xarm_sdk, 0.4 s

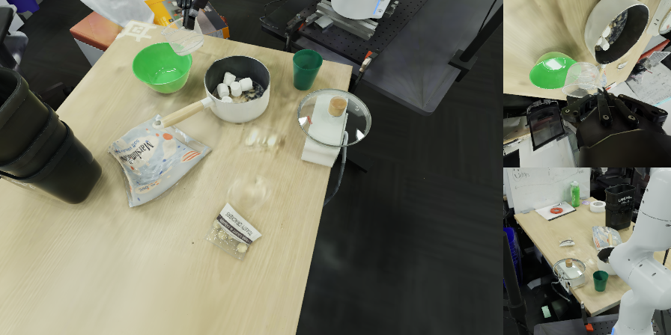R 522 -170 187, 69 34 -64, -4 90 42, 5. Camera 867 304 577, -35 -30 -88, -64 77 -1
arm.set_servo_cartesian([521.7, -170.0, 186.7, 146.5, 39.7, 159.9])
arm.set_gripper_position(52)

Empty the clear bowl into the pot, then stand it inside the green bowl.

arm.set_servo_cartesian([549.0, -204.6, 167.4, 162.9, 48.8, 183.4])
arm.set_gripper_position(0)
